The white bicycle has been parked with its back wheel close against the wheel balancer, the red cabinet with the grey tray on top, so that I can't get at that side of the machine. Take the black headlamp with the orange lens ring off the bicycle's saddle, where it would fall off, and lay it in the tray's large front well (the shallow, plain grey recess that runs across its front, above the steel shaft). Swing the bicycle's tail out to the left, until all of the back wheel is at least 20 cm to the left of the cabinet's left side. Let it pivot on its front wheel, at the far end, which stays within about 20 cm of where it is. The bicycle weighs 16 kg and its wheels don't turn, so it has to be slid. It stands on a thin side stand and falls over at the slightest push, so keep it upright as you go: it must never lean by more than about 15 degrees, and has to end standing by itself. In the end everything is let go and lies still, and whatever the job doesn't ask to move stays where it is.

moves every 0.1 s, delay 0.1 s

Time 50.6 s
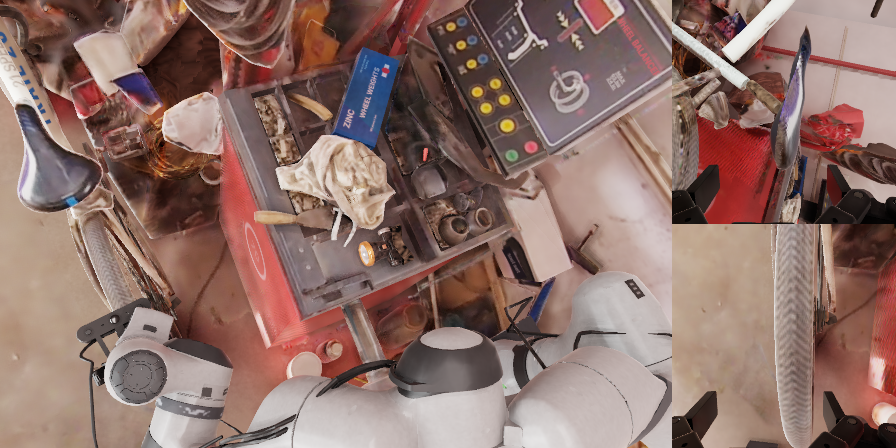C565 R459759277480596518584507554089e569632247 L390735323554515583489403524089e407630217

R514487511 L502496500
R515490510 L502497500
R518496510501501497500 L501498500
R519504510501501497500
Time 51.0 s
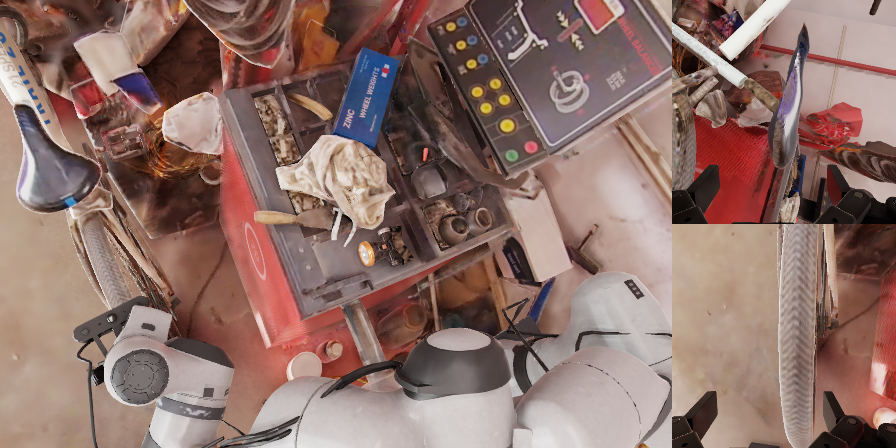C565 R459753277478596519583508556089e569628247 L390734323554514583489403523089e407630217

R517509509501501497500
R512510507
R505507504
R499503501
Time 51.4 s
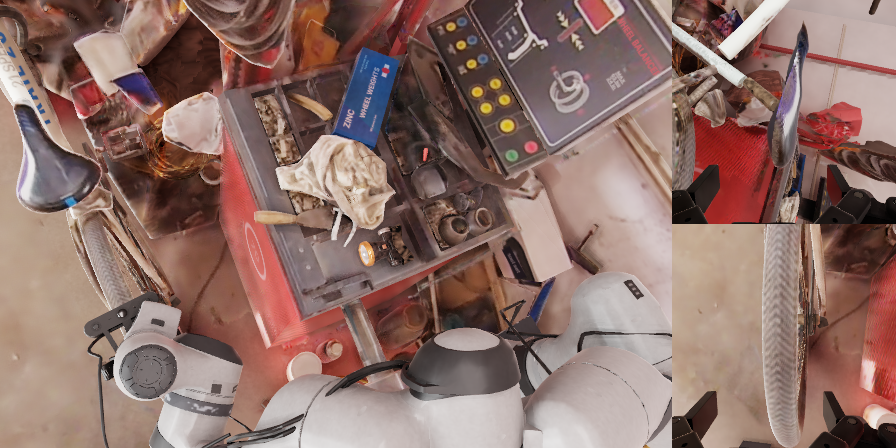C565 R463756280481596520583505555089e570627246 L390734323554514583489403523089e407630217

R496501499
R495500499
R496501499
R496501500
R496501500
R496501500
R496501500
R497502501
